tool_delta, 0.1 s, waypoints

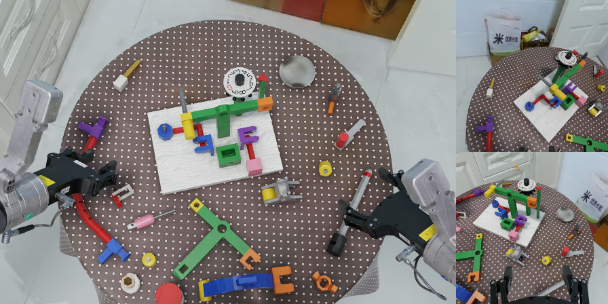R 200 881 236, -51 54 66, 79 0 61, 69. L -193 888 283, 43 73 53, 86 -16 -49, 34. Camera 1075, 0 95 32, 100 0 0

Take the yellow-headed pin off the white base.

R500500501500500500500 L521536544506501456499
